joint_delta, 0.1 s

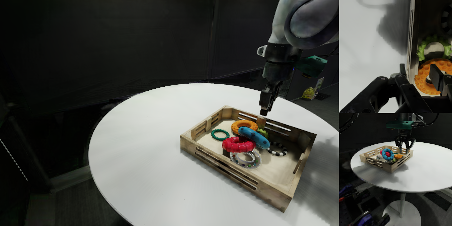R joints 21 11 -18 -124 4 135 -15, 557 28 85, 0 0 -100, -27 96 0, 40. Camera 287 553 369, 77 -41 -49, -49 -87 -4

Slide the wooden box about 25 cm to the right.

R502504498502501500504499
